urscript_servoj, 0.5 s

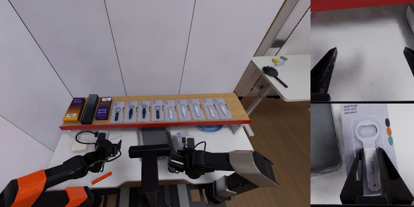R joints 74 83 -54 49 -50 73, 182 -180 124, 75 -9 -66, -9 -100 3, 19. L joints -52 68 -36 8 38 -27, 238 208 139, 81 -9 -58, -10 -99 0, 92. Camera -106 -14 840, 64 -2 -77, -5 -100 -1
servoj([1.2834, 1.4489, -0.9483, 0.8509, -0.8714, 1.2755]) # right
rq_move(204) # right
servoj([-0.9085, 1.1845, -0.6353, 0.1428, 0.6613, -0.4666]) # left
rq_move(3) # left

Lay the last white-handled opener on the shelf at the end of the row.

servoj([1.1925, 1.2106, -1.0577, 1.0572, -0.8571, 1.1423]) # right
rq_move(255) # right
rq_move(1) # left
